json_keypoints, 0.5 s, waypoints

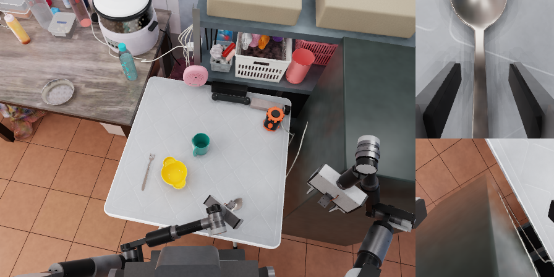R 293 -428 326, -4 5 -100, 69 73 1, 82. L 312 -140 37, 15 -27 -95, -66 -74 10, 30. Camera 43 -24 1313, 44 -2 -90, -1 -100 2
{"right": {"points": [297.5, -434.0, 446.0, 257.7, -465.0, 325.8, 327.5, -391.1, 326.6]}, "left": {"points": [293.8, -108.4, 151.0, 294.9, -159.2, 39.3, 328.3, -121.7, 34.1]}}

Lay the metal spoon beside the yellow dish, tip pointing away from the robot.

{"right": {"points": [297.5, -434.0, 446.0, 257.8, -465.0, 325.8, 327.5, -391.1, 326.6]}, "left": {"points": [293.3, -105.9, 132.6, 304.3, -144.6, 19.1, 317.4, -129.6, 17.0]}}
